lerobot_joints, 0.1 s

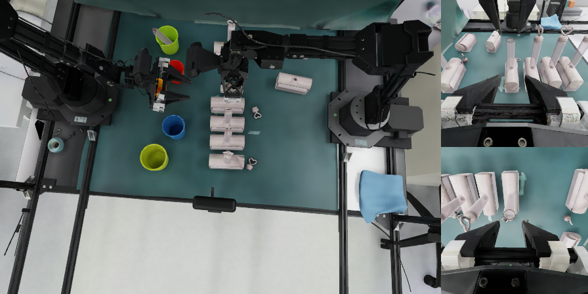R joints -1 16 -10 -1 84 -2, 14 -26 179, 1 -1 -100, 100 1 1, 37. L joints 1 -14 70 0 -41 0, 4 108 152, 1 -97 -25, -100 -1 1, 42. Camera -315 -9 901, 20 1 -98, 8 -100 1
{"right_j1.pos": -0.9, "right_j2.pos": 16.2, "right_j3.pos": -10.0, "right_j4.pos": -1.3, "right_j5.pos": 84.2, "right_j6.pos": -1.7, "right_grip.pos": 56, "left_j1.pos": 0.8, "left_j2.pos": -14.4, "left_j3.pos": 69.8, "left_j4.pos": -0.1, "left_j5.pos": -41.3, "left_j6.pos": 0.1, "left_grip.pos": 64}

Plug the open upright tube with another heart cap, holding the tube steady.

{"right_j1.pos": 0.3, "right_j2.pos": 14.5, "right_j3.pos": -11.4, "right_j4.pos": -2.3, "right_j5.pos": 86.3, "right_j6.pos": -8.2, "right_grip.pos": 58, "left_j1.pos": 0.9, "left_j2.pos": -4.0, "left_j3.pos": 63.4, "left_j4.pos": -0.7, "left_j5.pos": -47.3, "left_j6.pos": 0.4, "left_grip.pos": 64}
